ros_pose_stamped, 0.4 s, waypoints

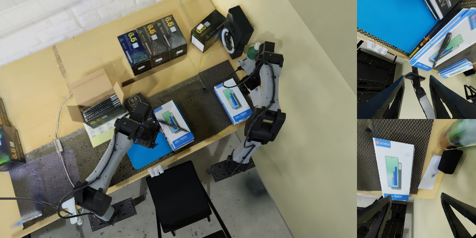R 308 -497 149, 3 -2 -100, 25 -97 2, 98. L 230 -18 160, -17 -37 -91, 75 -65 13, 49. Camera 40 -47 1139, 23 -8 -97, -36 -93 -1
right_pose: {position: {x: 0.3084, y: -0.4969, z: 0.1489}, orientation: {x: 0.992, y: 0.126, z: 0.012, w: 0.011}}
right_gripper: {position: 0.0979}
left_pose: {position: {x: 0.2304, y: -0.0175, z: 0.1597}, orientation: {x: 0.896, y: 0.392, z: -0.154, w: 0.138}}
left_gripper: {position: 0.0491}

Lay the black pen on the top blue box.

right_gripper: {position: 0.0982}
left_pose: {position: {x: 0.2334, y: -0.0163, z: 0.1623}, orientation: {x: 0.898, y: 0.387, z: -0.151, w: 0.144}}
left_gripper: {position: 0.0498}
